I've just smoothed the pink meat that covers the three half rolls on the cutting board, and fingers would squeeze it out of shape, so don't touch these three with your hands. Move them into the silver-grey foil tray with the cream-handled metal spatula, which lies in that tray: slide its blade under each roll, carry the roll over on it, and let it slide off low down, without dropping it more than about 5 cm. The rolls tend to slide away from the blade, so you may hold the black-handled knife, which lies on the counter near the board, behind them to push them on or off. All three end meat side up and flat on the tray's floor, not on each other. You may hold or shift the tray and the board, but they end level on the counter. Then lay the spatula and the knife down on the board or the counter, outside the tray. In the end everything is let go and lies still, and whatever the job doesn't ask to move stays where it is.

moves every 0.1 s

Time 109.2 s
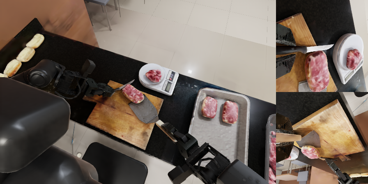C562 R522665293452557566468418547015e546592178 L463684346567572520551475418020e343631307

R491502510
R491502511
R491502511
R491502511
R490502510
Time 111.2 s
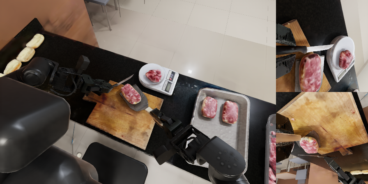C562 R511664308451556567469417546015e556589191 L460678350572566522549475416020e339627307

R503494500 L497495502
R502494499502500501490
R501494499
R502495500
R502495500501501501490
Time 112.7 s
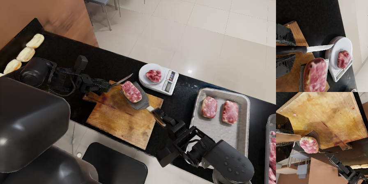C562 R512659307449552569471414543015e553591187 L460677350572565523549475416020e337626306

R500496500
R500496500
R500496500
R500497500
R500498500
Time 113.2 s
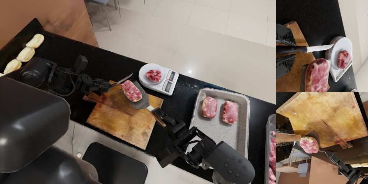C562 R512658307449551570472414542015e552591186 L460677350572565523549475416020e337626306

hold
hold
R500498501
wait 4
R504499495500501500490
R508499491500503500490
R510501488500504500490
R509501487500504500490
R509501487499504500490
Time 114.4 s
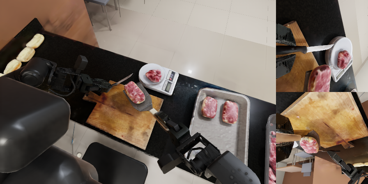C562 R515657303452550572473413542015e548593180 L460677350572565523549475416020e337626306

R510501487499504500490
R510501488500504500490
R509501488500504500490
R509500488499504500490
R509500487499504500490
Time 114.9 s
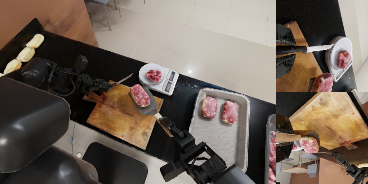C562 R520657297457551575476414545015e540594172 L460677350572565523549475416020e337626306

R509501487500504500490
R509501487500504500490
R509501487499505500490
R510501487499505500490
R509501487499504500490
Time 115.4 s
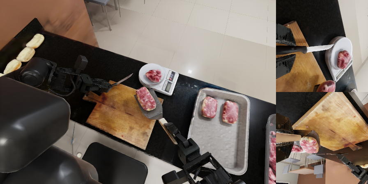C562 R525657291463551578480414547015e533594166 L460677350572565523549475416020e337626306

R509501488499504500490
R510501488499504500490
R509501487500504500490
R510501487500504500490
R510501487499505500490
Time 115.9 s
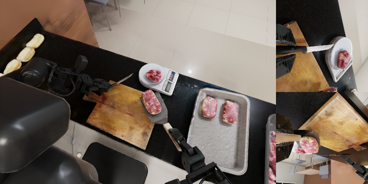C562 R529656285468551580483414548015e526593162 L460677350572565523549475416020e337626306

R511501487499505500490
R510501487499504500490
R510501487499504500490
R510501488499505500490
R509501488500505500490
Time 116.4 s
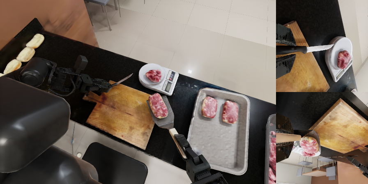C562 R534656280474552581485415550015e521592159 L460677350572565523549475416020e337626306

R509500488500505500490
R510500487499504500490
R511501487499504500490
R510501488499505501490
R510501487499505501490
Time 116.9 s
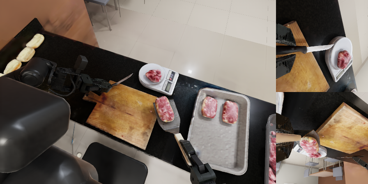C562 R539656274481553583490415552015e515590156 L460677350572565523549475416020e337626306

R510500487499505500490
R510500488500505500490
R510500488499505500490
R511500488498505500490
R512499488498505500490
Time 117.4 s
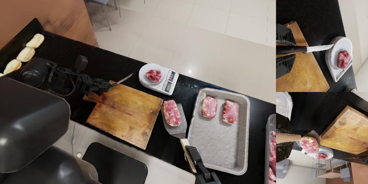C562 R543655269487553583493415553015e510589154 L460677350572565523549475416020e337626306

R511499488498505500490
R511499487498505500490
R511499488499505500490
R511499488498505500490
R511499488498505501490
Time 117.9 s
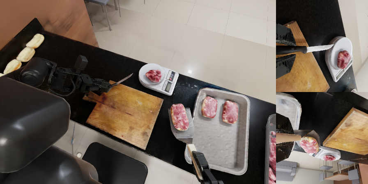C562 R549654263494555583498417555015e506586153 L460677350572565523549475416020e337626306

R512498488498505500490
R512499488498506500490
R512498489498506500490
R511498489498505501490
R511498489498505501490
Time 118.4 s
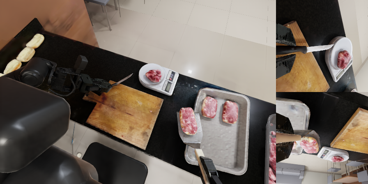C562 R555652258502558582504418558015e502583152 L460677350572565523549475416020e337626306

R512499489498505500490
R512499489498505500490
R508499492498504500490
R508499492498504500490
R510498492498504501490
